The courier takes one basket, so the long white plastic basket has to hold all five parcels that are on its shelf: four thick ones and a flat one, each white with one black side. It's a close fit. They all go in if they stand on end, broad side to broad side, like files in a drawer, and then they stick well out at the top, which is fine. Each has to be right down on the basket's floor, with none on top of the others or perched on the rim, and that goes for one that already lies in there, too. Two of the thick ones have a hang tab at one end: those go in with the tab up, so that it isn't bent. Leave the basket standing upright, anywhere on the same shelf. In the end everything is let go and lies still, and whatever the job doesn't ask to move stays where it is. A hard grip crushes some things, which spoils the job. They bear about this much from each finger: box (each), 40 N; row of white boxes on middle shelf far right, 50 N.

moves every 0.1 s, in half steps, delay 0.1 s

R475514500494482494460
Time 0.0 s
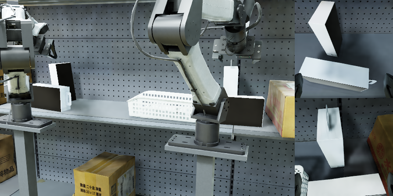C512 R572523511531556577592503461098 L400522555526557578595498469098

R448528501489464487460
R412546503480442484460
R387558503475428483473
R374554508472418480482
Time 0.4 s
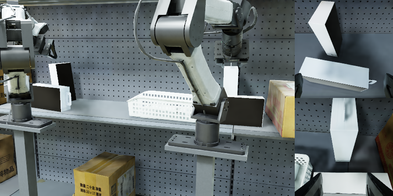C512 R565528511521560577597496477044 L400522555526557578595498469098

R368552510470414481495
R366548510468412481500
R370546511466412480500
R375536512466410480500
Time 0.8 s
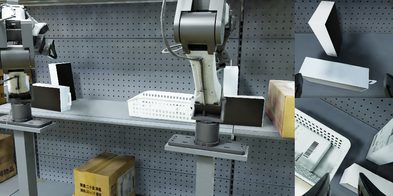C512 R544536513492571569597488523033 L400522555526557578595498469098

R379528510469410479500
R384530506471410478500
R386536501469410479500
R403532502472416480500
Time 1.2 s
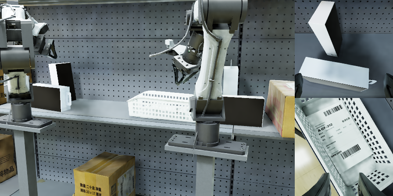C512 R524543515471585544573490568033 L400522555526557578595498469098

R420530502474424481500
R448522501481444488500
R466514499485460493500
R485506494490478497500
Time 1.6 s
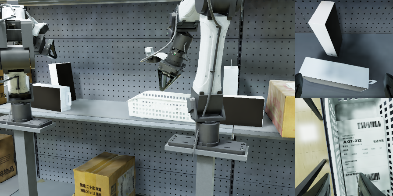C512 R513547517467592522544495590033 L400522555526557578595498469098

R490500491493486498500
R492498488496490499500
R492496488496492501500
R492498490496494501500
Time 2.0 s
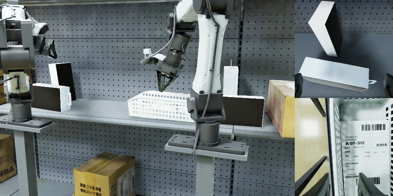C512 R512548518467593518539496592033 L400522555526557578595498469098

R495498491496494501500
R493496492
R494498496
R494500496
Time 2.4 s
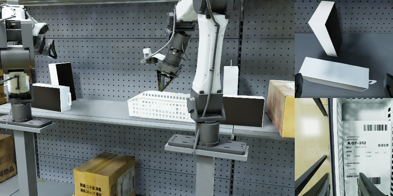C512 R512548517467593517537496593033 L400522555526557578595498469098

R497502497
hold
hold
hold
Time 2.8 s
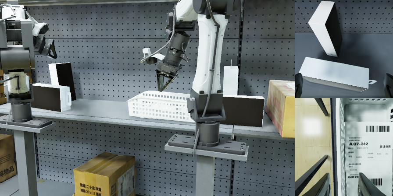C512 R512548516466593516536497593033 L400522555526557578595498469098

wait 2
R498518505503500501500
R496534512506500500500
R494548515507500502500
R494556515507500502500
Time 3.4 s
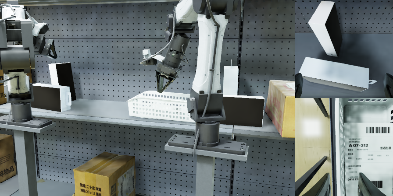C512 R511550517465592516536497593033 L400522555526557578595498469098

R498556505503500501500
R501558496499500498500
R501540496
R499522498
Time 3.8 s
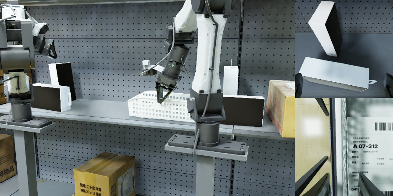C512 R511559516466593515536499593033 L400522555526557578595498469098

R499508504
R501506504
R503506501
R504506499
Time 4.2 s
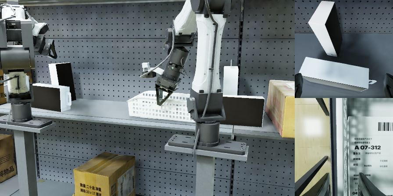C512 R511560516465593515535498593033 L400522555526557578595498469098

R504506499
R502504499
hold
hold
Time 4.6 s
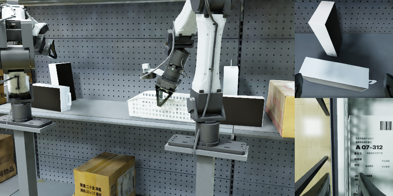C512 R511561516465593515535498594033 L400522555526557578595498469098

hold
hold
hold
hold
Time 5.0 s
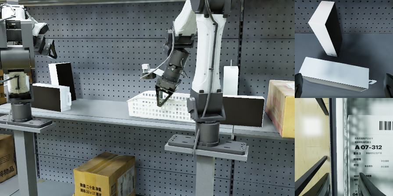C512 R511561516466593515535497593033 L400522555526557578595498469098

hold
R500498500499502503495
R500498500499502503495
R500498500501502502490
R500498500501500502490
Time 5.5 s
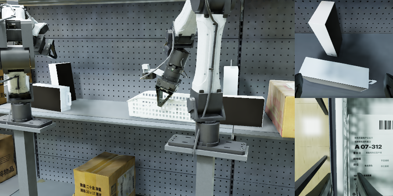C512 R511561516466593516536497593027 L400522555526557578595498469098

R500498500501500502490
R501496502501500502490
R500496500501500502491
R498496501501500502493
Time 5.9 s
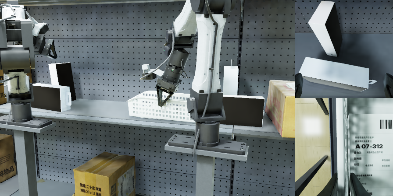C512 R511561516466593515536498593012 L400522555526557578595498469098

R498496501501500502495
R498498501500500500495
hold
R499502496
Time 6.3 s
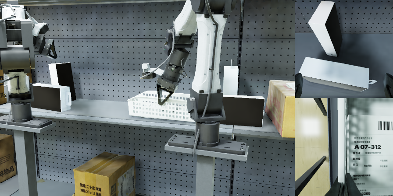C512 R511560517466592517536496593004 L400522555526557578595498469098

R500504494
R500504494
R500504494494500500505
R501504496
R501504497
R499504496
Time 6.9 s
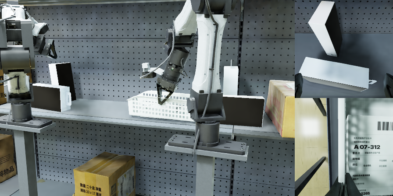C512 R511560517466592517536496593004 L400522555526557578595498469098

R499504496
R501504496
R501506496
R501506496
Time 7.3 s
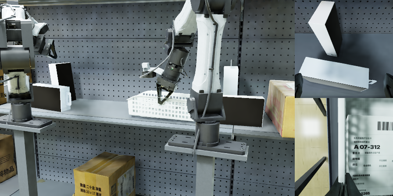C512 R511560517466592517536496593004 L400522555526557578595498469098

R500506494
R482490504500506500500
R463476515500514500500
R424478524500512500500
R394482530502508499500
R380488533504504499500
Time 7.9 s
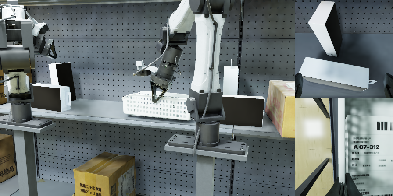C512 R503558518466593514538500593003 L400522555526557578595498469098

R380492537506502498500
R395492540510502499500
R409492542513502502500
R437504532511502501500
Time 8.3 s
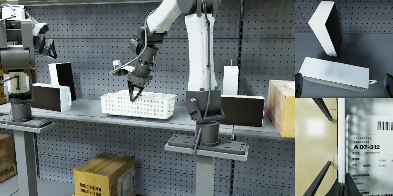C512 R484558521466593512534500594003 L400522555526557578595498469098

R455514524507502502500
R472512518507502502500
R483510512505502502500
R489506510
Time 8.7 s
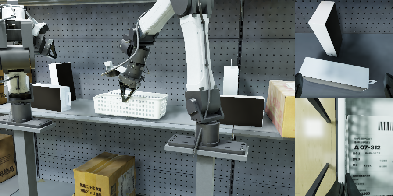C512 R479559523467593514534498594004 L400522555526557578595498469098

R491506510
R491506510
R491506510
R491506510
R491506510
R491506510504502501537 L500500500500500500490
R491506510504502501537 L500500500500500500490
